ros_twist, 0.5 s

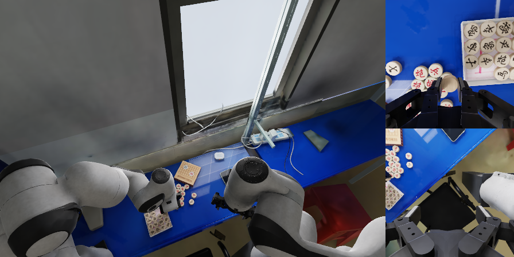R 123 -192 343, 0 1 -100, -38 -93 -1, 85. L 253 62 56, 1 0 -100, -29 96 0, 24. Camera -78 -62 1077, 62 0 -78, -3 -100 -2

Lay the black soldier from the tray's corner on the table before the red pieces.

right_twist: {linear: {x: 0.000, y: 0.000, z: 0.000}, angular: {x: 0.00, y: 0.00, z: 0.00}}
right_gripper: {position: 0.085}
left_twist: {linear: {x: -0.053, y: -0.137, z: -0.001}, angular: {x: 0.00, y: 0.01, z: -0.43}}
left_gripper: {position: 0.000}
